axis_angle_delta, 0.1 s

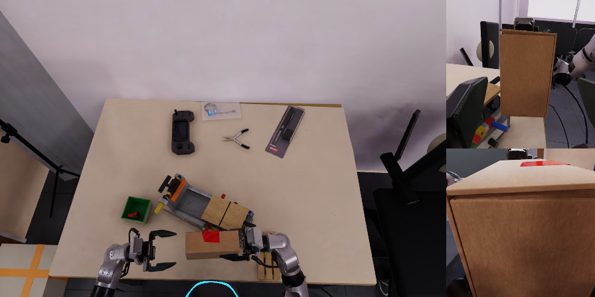R 220 -10 228, -12 99 9, 99 12 -5, 56. L 200 133 249, 13 -98 15, -99 -13 6, 77. Camera 67 -24 1099, 48 3 -88, 5 -100 -1

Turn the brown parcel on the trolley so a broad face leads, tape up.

right position: -0.1 -0.1 -0.1; rotation: 0.53 0.80 0.30 1.0; gripper: 4.9
left position: 0.0 0.0 0.0; rotation: 0.21 -0.98 -0.01 0.1; gripper: 7.8
